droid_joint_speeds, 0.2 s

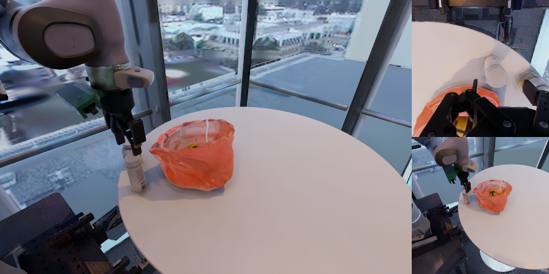R joints -6 -22 14 -160 6 137 3, 357 45 148, -1 1 -100, -1 100 1, 75. Camera 163 -406 454, 63 57 -53, 67 -74 -2

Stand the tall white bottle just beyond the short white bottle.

[-0.06, 0.35, 0.07, -0.08, -0.06, 0.42, 0.05, 0.15]
